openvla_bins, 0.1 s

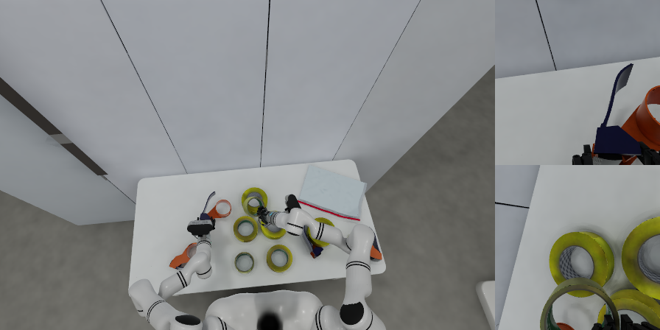R 57 227 1272, -33 8 94, 44 90 7, 7. L -200 258 1315, -13 -33 94, 99 -4 12, 51. Camera 1397, -2 -45 -90

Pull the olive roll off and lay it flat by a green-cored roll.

137 126 133 128 129 129 0 126 132 136 125 129 121 42
